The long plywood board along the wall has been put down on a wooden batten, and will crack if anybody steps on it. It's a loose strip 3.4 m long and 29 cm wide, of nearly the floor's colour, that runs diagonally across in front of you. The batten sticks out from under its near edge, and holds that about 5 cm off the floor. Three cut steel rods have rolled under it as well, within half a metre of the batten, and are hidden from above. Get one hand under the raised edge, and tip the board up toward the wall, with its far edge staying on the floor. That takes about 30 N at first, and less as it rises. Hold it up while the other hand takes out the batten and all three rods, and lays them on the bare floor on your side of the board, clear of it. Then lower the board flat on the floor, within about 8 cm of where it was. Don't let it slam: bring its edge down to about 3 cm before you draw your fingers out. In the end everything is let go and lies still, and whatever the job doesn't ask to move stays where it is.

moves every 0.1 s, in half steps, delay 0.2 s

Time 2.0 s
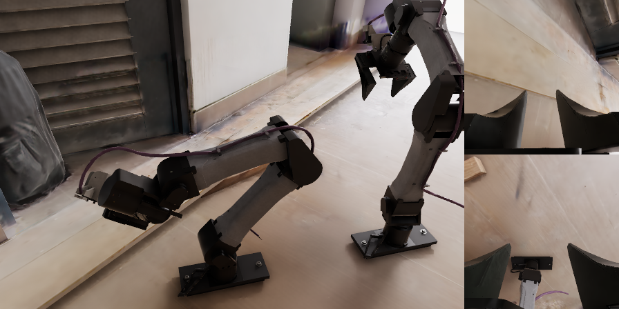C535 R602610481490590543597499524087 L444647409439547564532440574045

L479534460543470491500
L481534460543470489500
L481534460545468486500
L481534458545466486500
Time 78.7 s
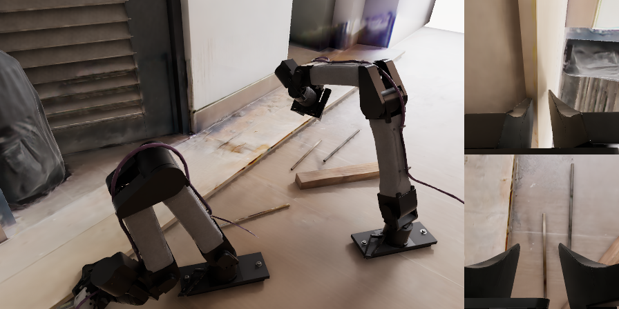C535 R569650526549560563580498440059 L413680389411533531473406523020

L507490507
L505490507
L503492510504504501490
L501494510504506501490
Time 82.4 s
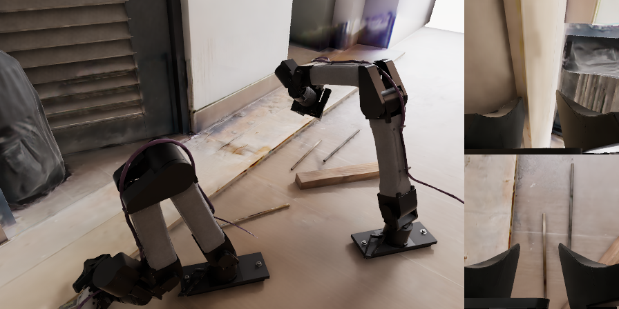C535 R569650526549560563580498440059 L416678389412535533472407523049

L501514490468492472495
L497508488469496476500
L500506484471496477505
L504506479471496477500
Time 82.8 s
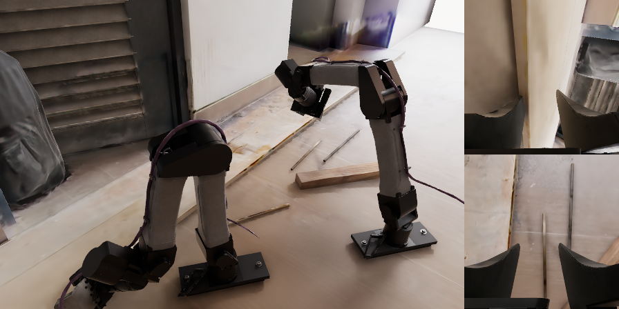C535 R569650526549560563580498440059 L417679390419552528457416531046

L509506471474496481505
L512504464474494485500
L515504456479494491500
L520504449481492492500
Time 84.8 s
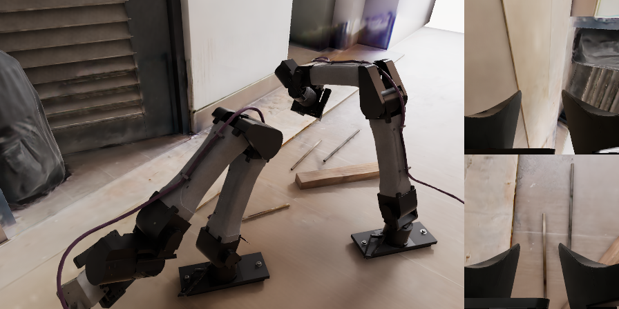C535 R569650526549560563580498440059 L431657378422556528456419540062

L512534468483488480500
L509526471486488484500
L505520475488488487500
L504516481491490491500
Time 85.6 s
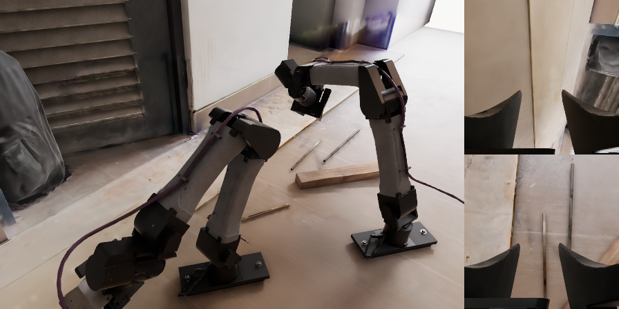C535 R569650526549560563580498440059 L433663374427565519447427544062

hold
hold
hold
hold
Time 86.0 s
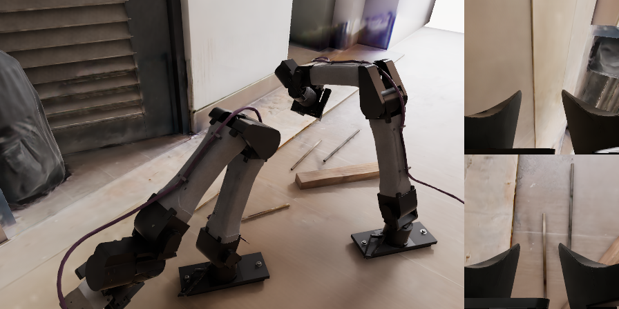C535 R569650526549560563580498440059 L433663374427566518446428544062

hold
hold
hold
hold
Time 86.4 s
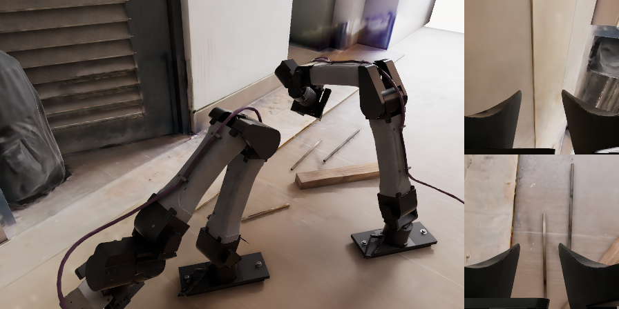C535 R569650526549560563580498440059 L433663374427566518446428544062

hold
hold
hold
hold
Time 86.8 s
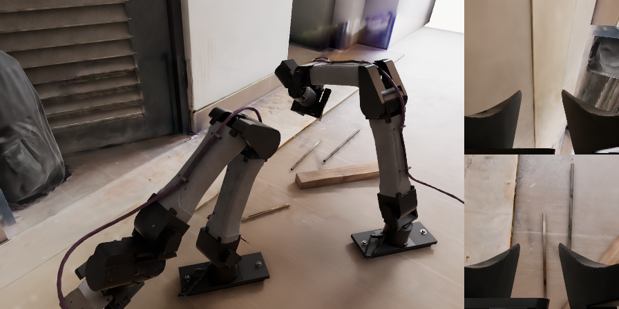C535 R569650526549560563580498440059 L433663374427566518446428544062

done
